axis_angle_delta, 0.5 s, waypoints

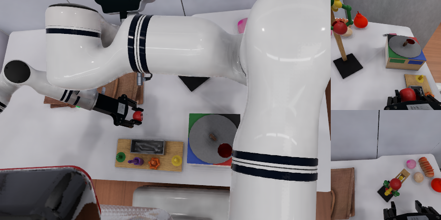R 403 -89 310, 40 -14 -91, -8 -99 11, 46. L 304 49 127, -13 -66 -74, -99 0 17, 33. Camera 134 -204 831, 25 23 -94, 5 -97 -22

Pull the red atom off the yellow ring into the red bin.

right position: 3.6 1.9 1.7; rotation: 0.18 -0.15 -0.97 31.1; gripper: 4.7
left position: -6.3 -19.0 0.9; rotation: -0.29 0.65 -0.70 1.4; gripper: 0.0
